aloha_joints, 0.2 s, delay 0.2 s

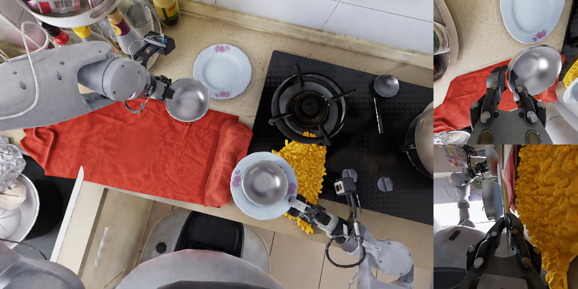R joints -117 -59 103 -114 23 -5 70, 248 -156 69, 30 94 -15, -5 -14 -99, 3. L joints 146 36 -136 -106 -36 21 -36, 449 223 102, 27 -25 -93, -19 -96 20, 5. Camera 230 40 807, 16 4 -99, 24 -97 0
[2.552, 0.629, -2.378, -1.841, -0.632, 0.368, -0.630, 0.04, -2.034, -1.029, 1.806, -1.985, 0.410, -0.080, 1.222, 0.02]

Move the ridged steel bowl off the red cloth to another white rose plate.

[2.600, 0.712, -2.421, -1.758, -0.691, 0.397, -0.613, 0.00, -2.091, -0.969, 1.857, -1.963, 0.494, -0.136, 1.228, 0.00]
